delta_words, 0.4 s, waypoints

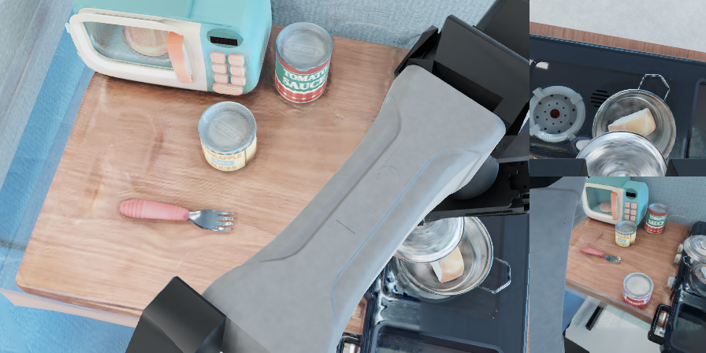R 149 599 216, 33 94 -2, -4 -1 -100, 14. Camera 747, 0 92 38, 100 0 0

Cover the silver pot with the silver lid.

R right 37 down 38 near 18 tipnear 1 close 14
